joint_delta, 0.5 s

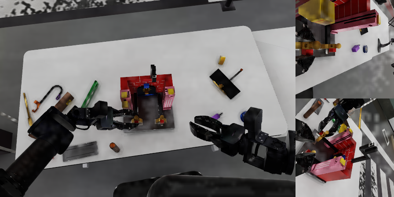R joints -15 -87 76 -139 -62 -15 -19, 282 -134 233, 62 60 -50, 53 -80 -30, 21. L joints -36 42 -68 -69 25 -18 -54, 370 67 94, -10 -86 -51, -99 12 -2, 26. Camera 141 58 925, 35 -7 -93, -19 -98 0

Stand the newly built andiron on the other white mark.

R520474519551646462516499 L505462501578499466488474
